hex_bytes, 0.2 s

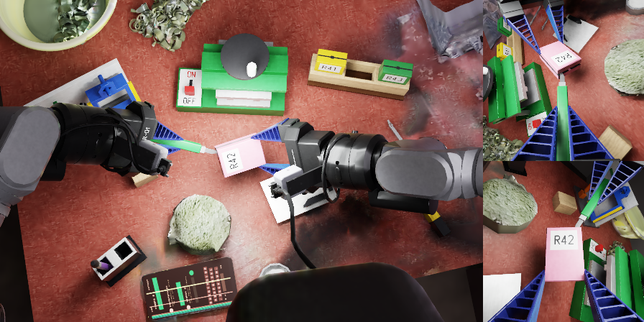R 32 1022 258, -80 57 17, -24 -57 78, 54. L -110 988 264, 72 69 9, -32 44 -84, 16. Camera 1120, 0 97 23, 100 0 0

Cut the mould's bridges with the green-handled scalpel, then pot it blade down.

8007E58047268078DCDEE8037DA80C800800800FFF
